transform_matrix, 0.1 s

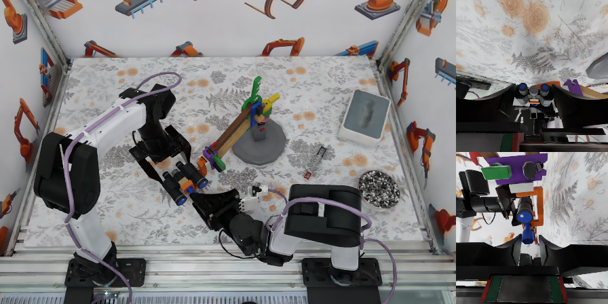R 169 70 94, 80 59 -14, -11 -8 -99, 39. L 258 142 92, -9 -13 -99, 63 -78 4, 83. Camera -177 -3 948, 50 -1 -87, 0 -100 1
right matrix: 0.595 -0.113 0.796 0.169 -0.804 -0.084 0.589 0.070 0.001 -0.990 -0.141 0.094; gripper: 0.039
left matrix: 0.775 0.626 -0.088 0.258 0.615 -0.778 -0.126 0.142 -0.147 0.044 -0.988 0.092; gripper: 0.083

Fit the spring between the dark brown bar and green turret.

right matrix: 0.604 -0.034 0.797 0.161 -0.787 -0.183 0.589 0.064 0.126 -0.983 -0.137 0.100; gripper: 0.040
left matrix: 0.770 0.632 -0.083 0.260 0.621 -0.773 -0.128 0.143 -0.145 0.048 -0.988 0.106; gripper: 0.084
